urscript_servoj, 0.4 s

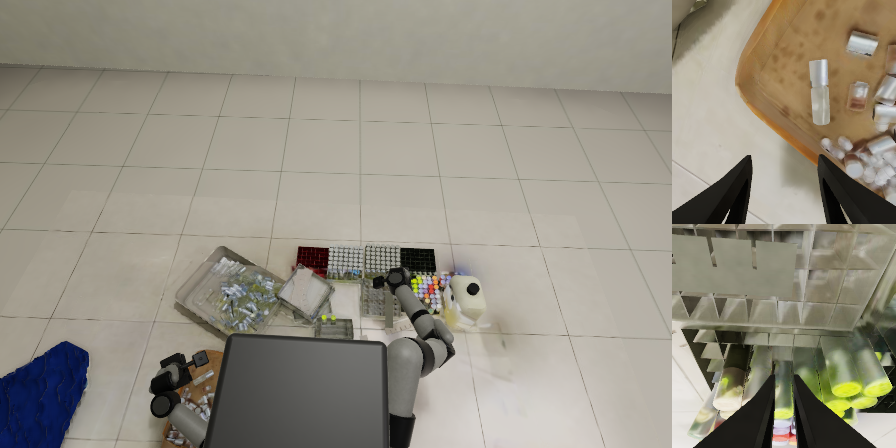R joints -25 29 -38 -76 -63 25 -77, 503 -280 84, 2 -31 -95, 100 5 1, 12. L joints 45 8 72 -124 -34 -29 -89, 141 485 123, 29 0 -96, -84 -49 -26, 45. Camera -159 -18 1471, 57 2 -82, 5 -100 2
servoj([-0.4335, 0.5019, -0.6576, -1.3257, -1.0928, 0.4336, -1.3438]) # right
rq_move(221) # right
servoj([0.7941, 0.1370, 1.2530, -2.1638, -0.5986, -0.5109, -1.5582]) # left
rq_move(129) # left

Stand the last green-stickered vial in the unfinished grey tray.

servoj([-0.4356, 0.5122, -0.6346, -1.3005, -1.0850, 0.4005, -1.3334]) # right
